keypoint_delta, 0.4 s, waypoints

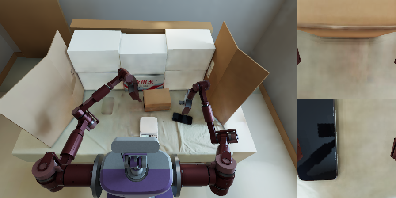R 307 1173 705, -6 100 6, 26 -4 97, 92. L -41 1108 779, 37 93 4, 11 -1 -99, 92. Camera 1245, 2 83 56, 100 -3 0

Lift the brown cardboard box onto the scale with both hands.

R513439590457492502435490515 L500500500500500504500500495
